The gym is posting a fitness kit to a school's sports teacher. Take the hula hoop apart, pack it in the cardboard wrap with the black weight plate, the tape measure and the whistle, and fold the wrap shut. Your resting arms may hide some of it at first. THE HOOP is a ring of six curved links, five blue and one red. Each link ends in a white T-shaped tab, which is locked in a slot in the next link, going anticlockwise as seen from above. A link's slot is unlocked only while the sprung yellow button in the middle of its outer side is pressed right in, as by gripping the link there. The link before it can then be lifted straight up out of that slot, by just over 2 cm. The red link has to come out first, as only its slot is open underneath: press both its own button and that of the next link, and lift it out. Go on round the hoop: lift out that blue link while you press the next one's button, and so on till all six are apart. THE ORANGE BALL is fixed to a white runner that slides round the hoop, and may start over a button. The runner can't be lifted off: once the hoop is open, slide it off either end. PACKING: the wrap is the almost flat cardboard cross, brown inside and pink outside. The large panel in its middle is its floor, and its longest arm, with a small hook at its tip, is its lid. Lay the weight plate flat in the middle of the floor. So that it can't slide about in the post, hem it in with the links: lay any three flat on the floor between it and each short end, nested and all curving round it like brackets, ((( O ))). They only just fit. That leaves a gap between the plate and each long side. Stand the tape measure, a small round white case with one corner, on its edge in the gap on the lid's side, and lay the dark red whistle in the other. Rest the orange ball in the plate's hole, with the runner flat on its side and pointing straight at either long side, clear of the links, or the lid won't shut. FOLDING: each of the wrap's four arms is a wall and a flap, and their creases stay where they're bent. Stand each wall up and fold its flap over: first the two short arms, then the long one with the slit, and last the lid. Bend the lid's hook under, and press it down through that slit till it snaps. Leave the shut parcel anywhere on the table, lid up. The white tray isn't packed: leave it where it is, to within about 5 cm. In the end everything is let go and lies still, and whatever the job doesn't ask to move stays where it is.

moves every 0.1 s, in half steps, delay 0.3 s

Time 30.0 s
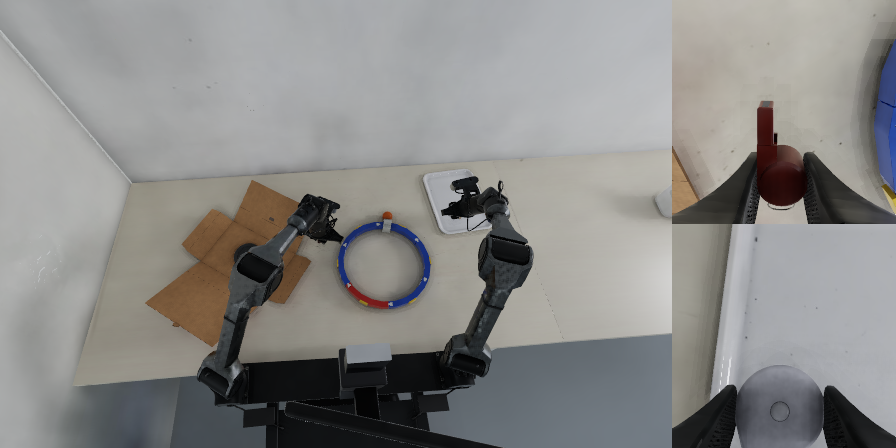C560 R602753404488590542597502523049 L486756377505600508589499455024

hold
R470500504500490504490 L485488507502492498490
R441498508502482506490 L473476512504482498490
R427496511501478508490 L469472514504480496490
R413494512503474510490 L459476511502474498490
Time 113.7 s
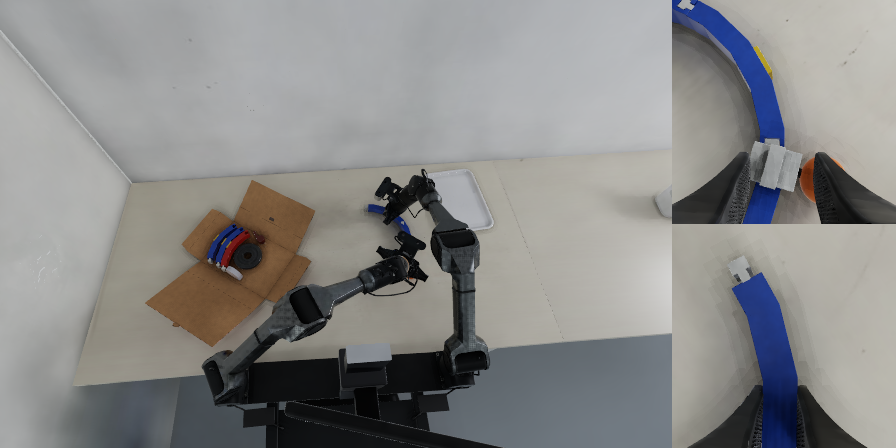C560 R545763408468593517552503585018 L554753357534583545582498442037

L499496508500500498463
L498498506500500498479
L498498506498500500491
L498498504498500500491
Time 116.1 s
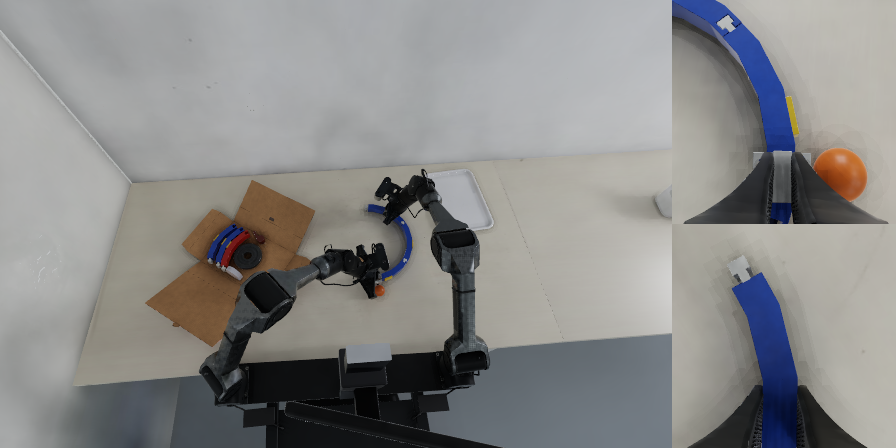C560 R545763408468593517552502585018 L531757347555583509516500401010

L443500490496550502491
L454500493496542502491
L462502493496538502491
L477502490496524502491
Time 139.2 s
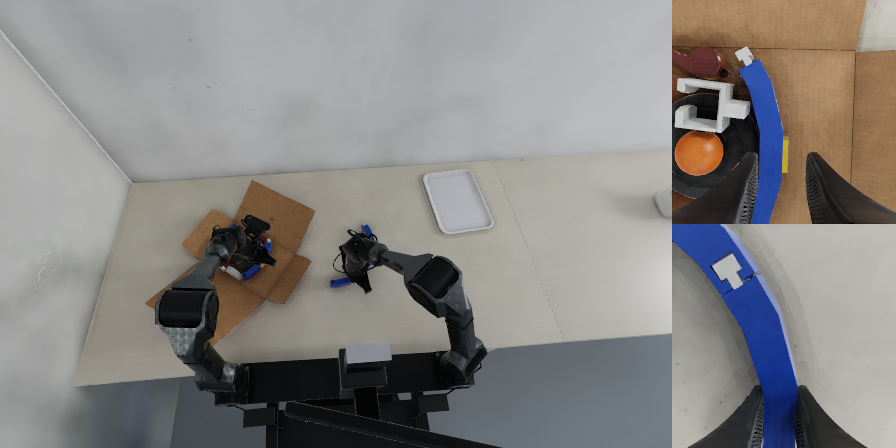C560 R514763347500600502547502412018 L439748360515596523587498451028

hold
hold
hold
hold
R500502502502500500523
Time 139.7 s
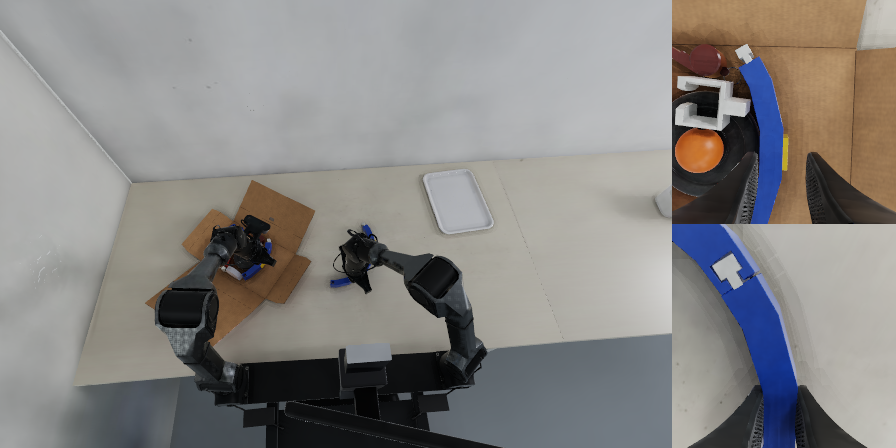C560 R514763347500600502547502412018 L439748360514596522587498452028

R500502502502500500523
R500502502502498500517
R500492504
R500490506
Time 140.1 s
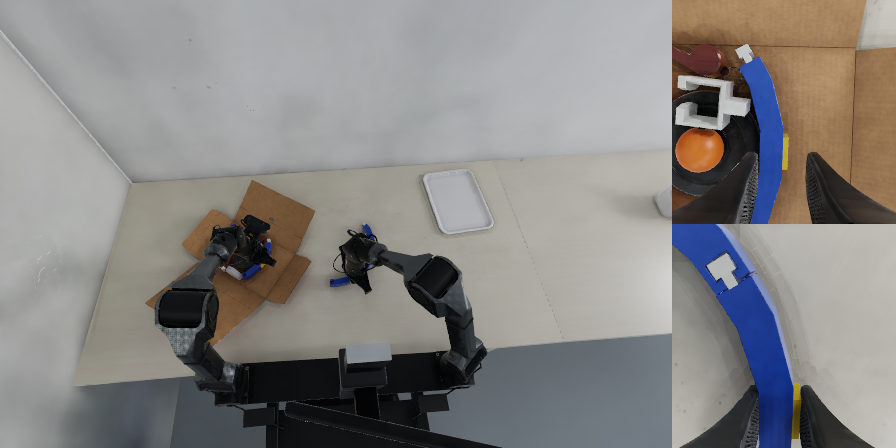C560 R514763346501600501546501411030 L439748360514596522587498452028

R500492504
R500492504
R500458504
R500424502
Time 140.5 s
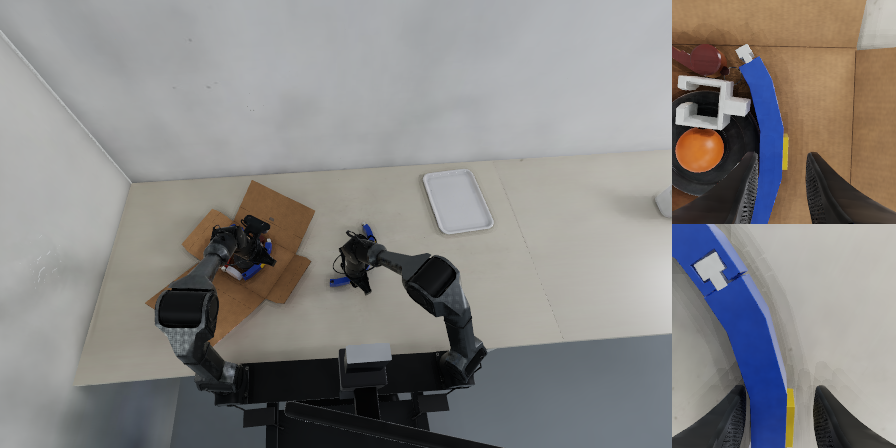C560 R514764346502600501546500411039 L439748360514596522587498452028

R507420519500486502500
R514430533500470500500
R523458546498458498500
R525478548498454498500
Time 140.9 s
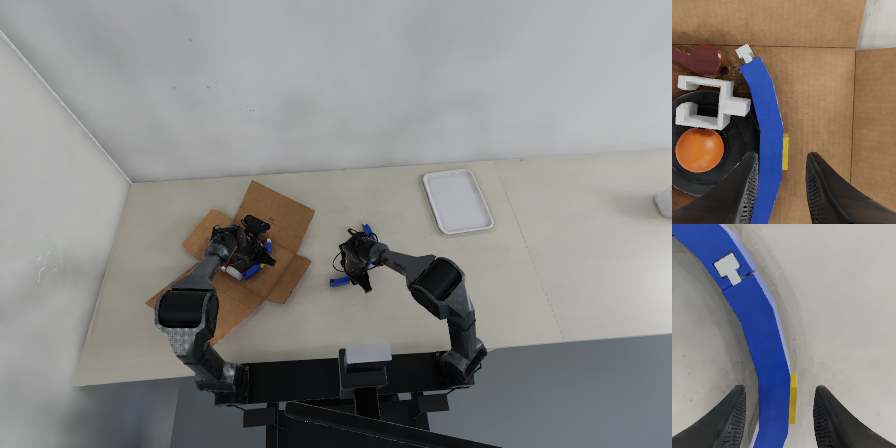C560 R514760346501600503547502412039 L439748360514596522587498452028

R527490548498452498500
R527500546498452498500
R529506544496452498505
R529506544496452498505
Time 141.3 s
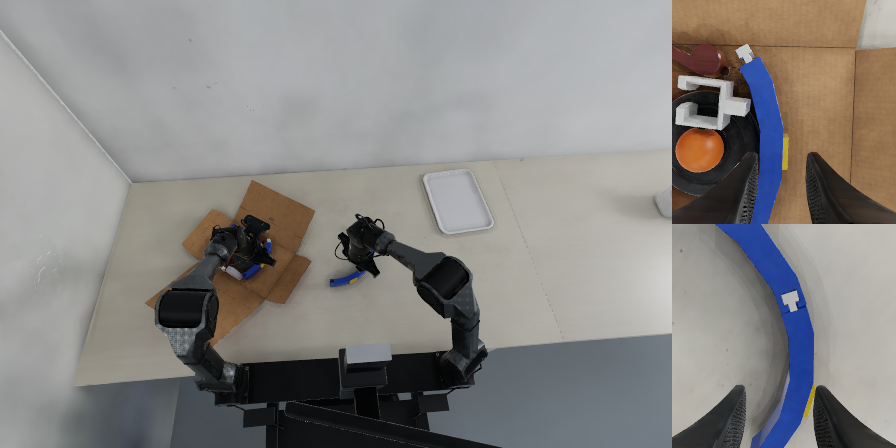C560 R516751354499600504566504425039 L439748360514596522587498452028

R529504544496450498500
R529504544496450498500
R531504544496452498500
R531506540496454500500
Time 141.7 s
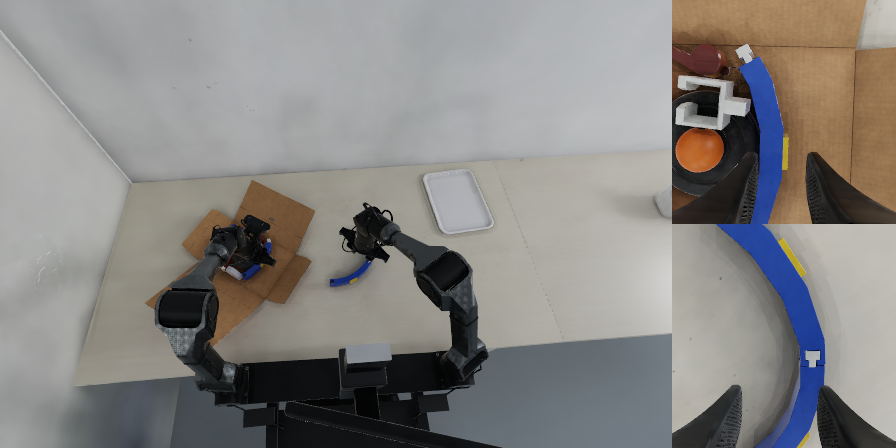C560 R520751361499600504582503442044 L439748360514596522587498452028

R522506526496468500500
R519504521496472500500
R517504519496476500500
R517504519498476500500
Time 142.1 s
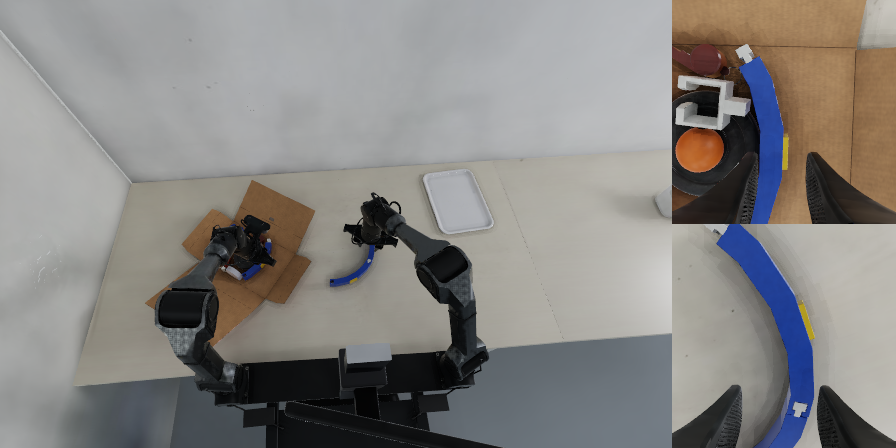C560 R526751369499600504595502470044 L439748360514596522587498452028

R515504517498480502500
R509502513496486502500
R507502513496488502500
R507502511496488502500
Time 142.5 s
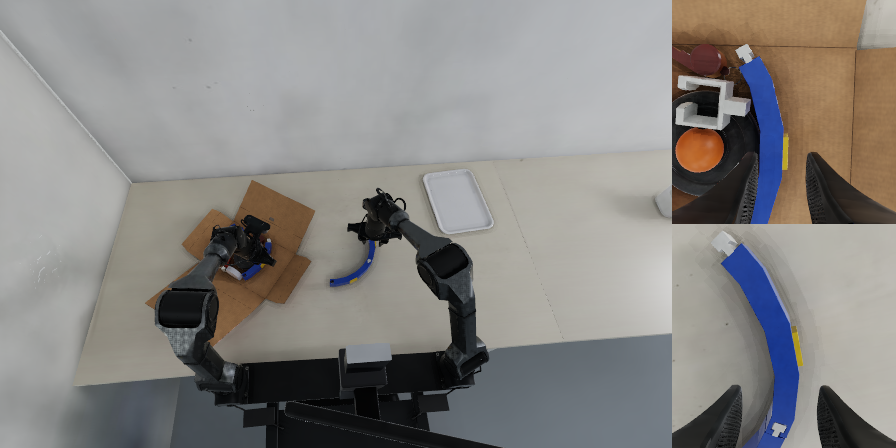C560 R529752372499600504598502482044 L439748360514596522587498452028

R509504511496488502500
R509504511496488502500
R506504506496492502500
R502502502
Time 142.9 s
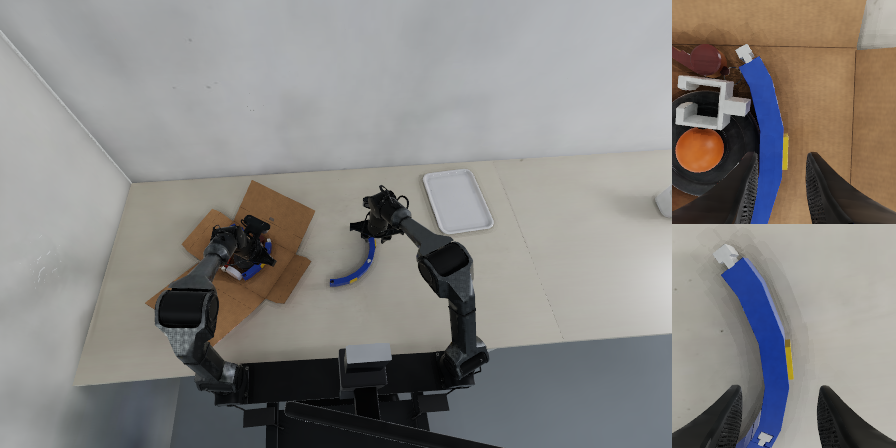C560 R531752375499600504600502491044 L439748360514596522587498452028

hold
hold
hold
hold
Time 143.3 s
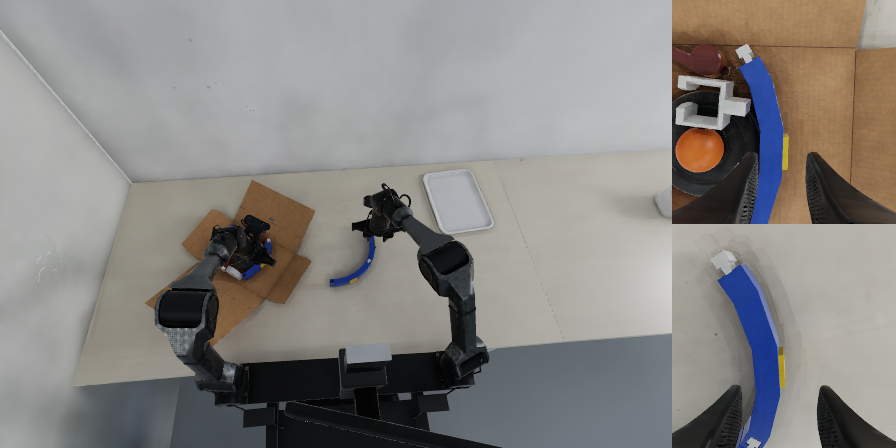C560 R533752376499600503600501496044 L439748360514596522587498452028

hold
hold
hold
hold
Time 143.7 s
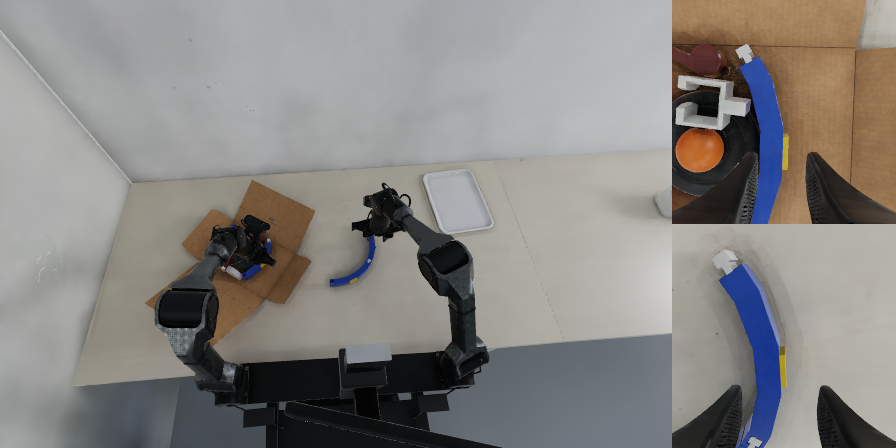C560 R532752376498600502600502496044 L439748360514596522587498452028

hold
R492510501502494500500 L530500506500506500500
R484520501502490500500 L559502512500512500500
R484520503502490500500 L555504512500512500500
R486526503502492500500 L564510506498514500505
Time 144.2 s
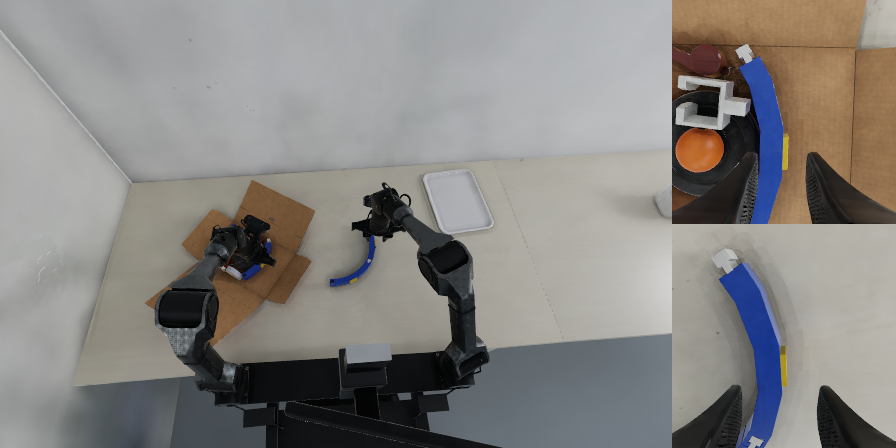C560 R532752376498600501600502496044 L439748360514596523587499451028

R486532503502494500500 L572512503496514500505
R488534505504494500500 L582512504496516500500
R490538503 L586512500496516502500
R494542502 L588514496498518502500
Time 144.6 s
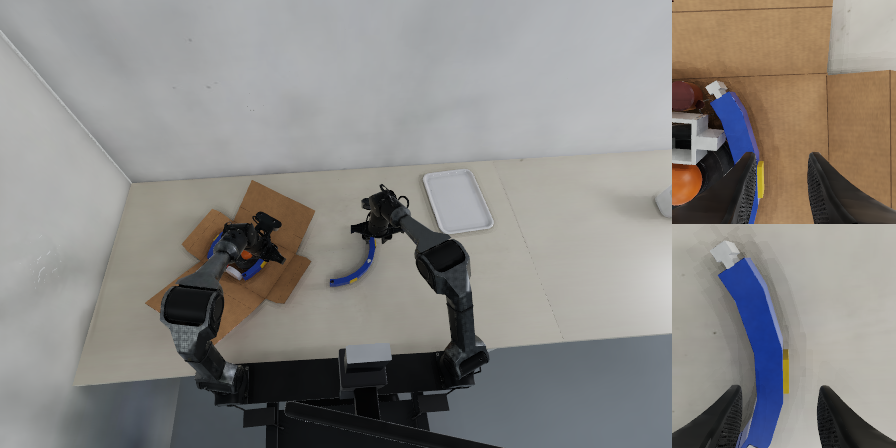C560 R532756376499600500600501499044 L448747363516596523584499446031

R494544500 L587514494498516502500
R494530498 L585514490498516500507
R494516498 L585514486498516500507
R496508500 L583514484498516500500
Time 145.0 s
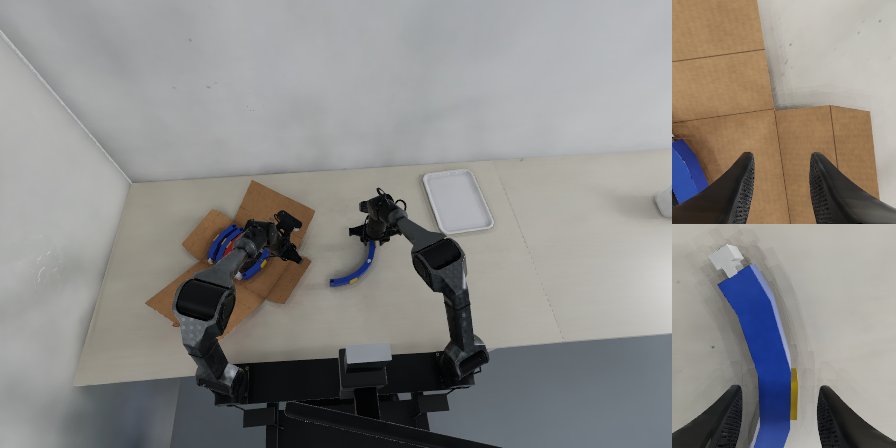C560 R531760376498600501600502501044 L461747363518596521579499439032

R496506500502500500460 L584514480496516502500
R496504498502500500460 L584516476496516502500
R496504498500500500471 L582516474498516502500
R498504498500500500483 L582516470498516502507
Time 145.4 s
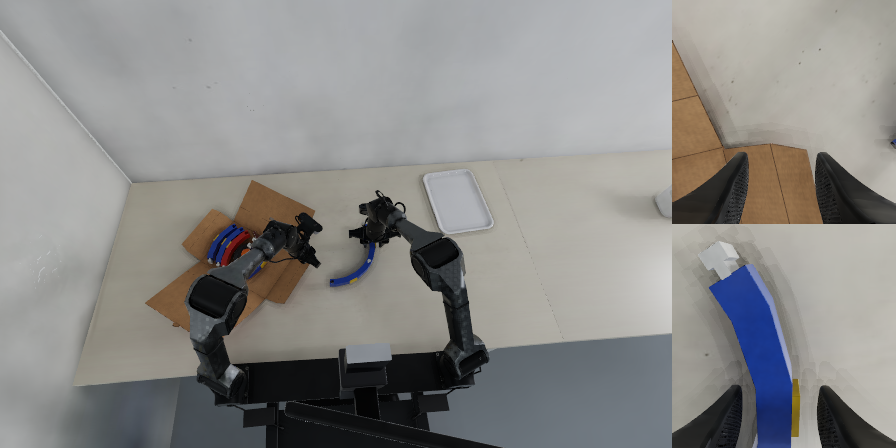C560 R531764376498600501600502501044 L475748362520596520573499432039

R498504498500500500483 L582516468498516502507
R498502498500500500483 L578516467498514502500
L573516463498514502500
L565516464498512502500
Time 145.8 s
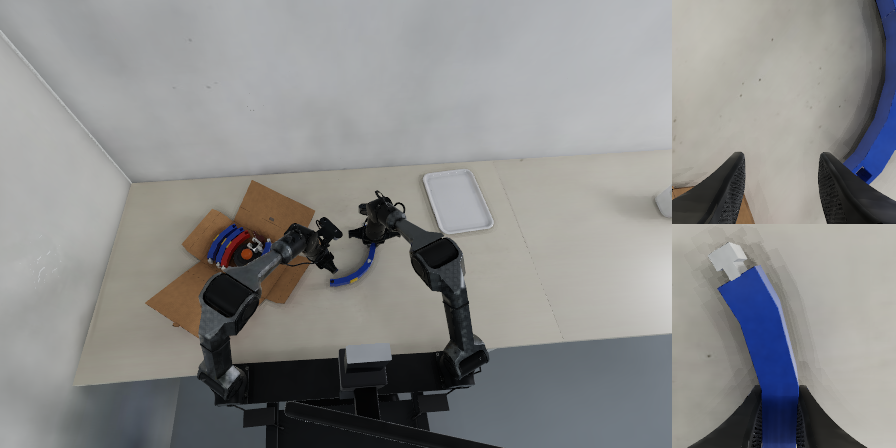C560 R530764376498600501600502501018 L490749358522596518565499424044

L556516468498510502500
L546516473498510502500
L531514480498506502500
L525514482498506502505
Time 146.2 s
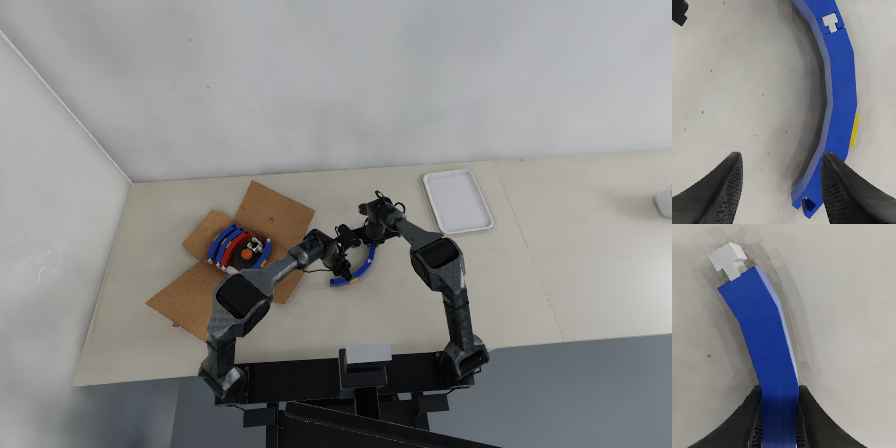C560 R530764376498600501600502501018 L501750354523596516560499420045

L523514484498504502505
L521512483
L519512483498504502500
L517512485
